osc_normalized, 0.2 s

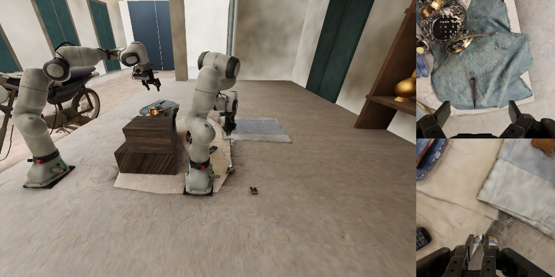R 448 -670 87, 0 0 -100, 48 -88 0, 19. L 537 -60 415, 29 -8 -95, 26 97 0, 88. Camera -814 -565 745, 87 5 -49, 5 -100 0

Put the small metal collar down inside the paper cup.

[-0.050, -0.067, 0.011, 0.005, 0.005, 0.009, 1.00, 0.000, 0.000, 0.000, 0.000, 0.000, 0.000, -1.00]
